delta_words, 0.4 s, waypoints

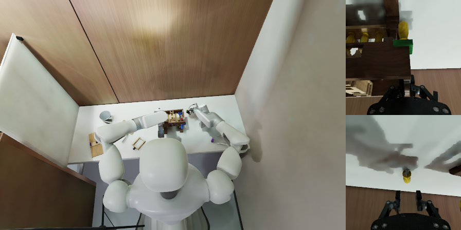R 106 1241 801, -32 79 53, -86 -1 -51, 28. L -118 1158 690, -5 86 50, -100 -2 -6, 9. Camera 1298, -2 85 52, 100 3 0

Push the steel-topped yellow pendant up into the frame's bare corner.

R left 13 down 40 away 22 tipaway 2 ccw 1 tipright 2 open 1 L right 0 tipaway 0 close 9
